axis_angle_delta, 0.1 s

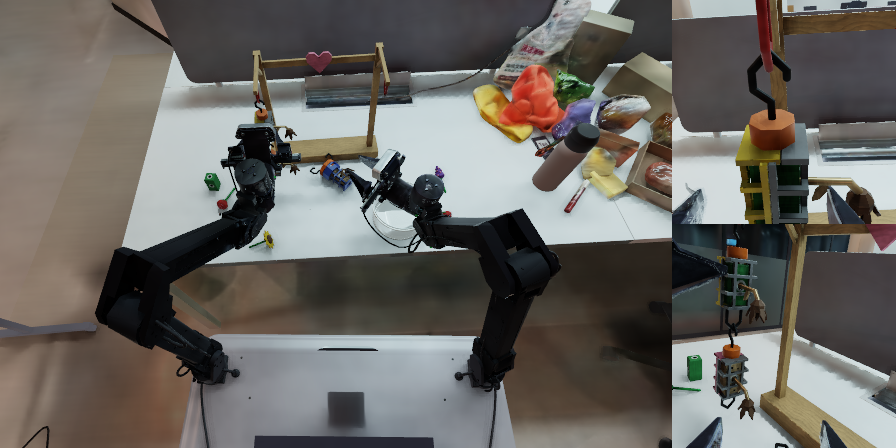R 433 -23 196, 58 81 8, 81 -58 7, 47. L 471 196 263, 99 10 0, 10 -99 -2, 59. Camera -95 13 865, 48 2 -87, 1 -100 -1

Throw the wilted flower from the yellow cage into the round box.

right position: 1.7 3.2 0.7; rotation: -0.14 -0.30 0.94 6.9; gripper: 4.2
left position: 0.0 -0.1 0.2; rotation: 0.26 -0.96 -0.06 0.2; gripper: 5.8
